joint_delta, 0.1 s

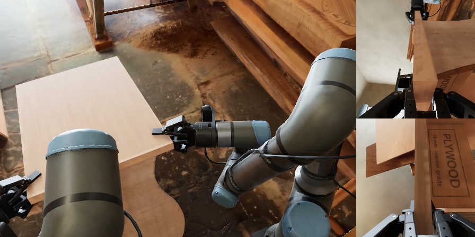R joints -50 -102 -148 65 117 97, 366 17 655, 40 91 -9, -18 -2 -98, 27. L joints -9 -83 -123 -146 43 254, 342 359 655, 59 -80 -12, -20 -1 -98, 27. Camera -165 152 1417, 58 -22 -78, -35 -94 0

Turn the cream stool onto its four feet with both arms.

R519485481536478497473 L519502485497517520473
